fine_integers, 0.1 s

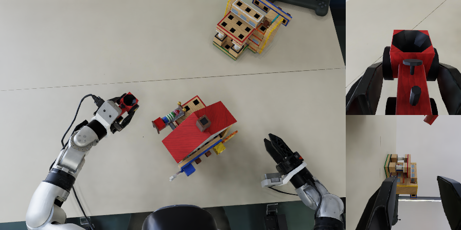R 255 -258 116, 86 51 -2, 2 1 100, 44. L 389 124 84, 68 -61 -42, -72 -67 -18, 54. Camera 69 12 950, 31 -2 -95, -8 -100 0
25507,-25752,11569,9207,16050,15778,4402,38873,12437,8430,21712,-10884,15016,5384

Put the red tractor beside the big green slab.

25532,-25765,11561,9213,16047,15752,4400,37463,12469,8065,21478,-13609,14009,4044
